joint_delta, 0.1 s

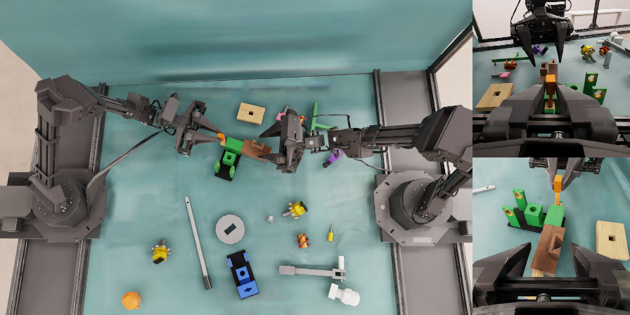R joints -31 12 47 -44 -34 26, 158 -61 68, 7 85 -52, 100 -10 -2, 54. L joints 49 33 35 68 -80 -17, 184 59 78, -29 -96 -2, -95 29 -4, 11. Camera -159 -6 1039, 28 2 -96, 1 -100 -1

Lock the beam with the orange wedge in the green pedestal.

R500500500500500500501 L502527503506526505489
